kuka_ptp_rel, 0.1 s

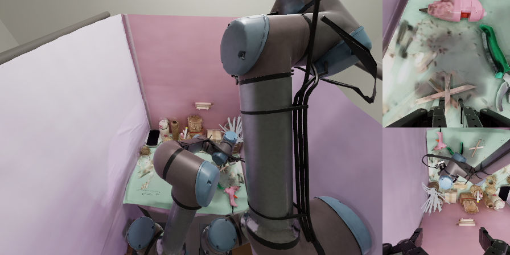R joints -73 -77 -48 -120 81 18, 370 -237 720, 46 -2 -89, 3 100 -1, 88. L joints -122 -116 -103 -51 90 -51, 433 -254 44, 0 0 -100, -35 94 0, 22. Camera -127 -34 987, 70 0 -71, 2 -100 1

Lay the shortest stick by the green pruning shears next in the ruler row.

R: GRIP(87.6)
L: GRIP(22.4)
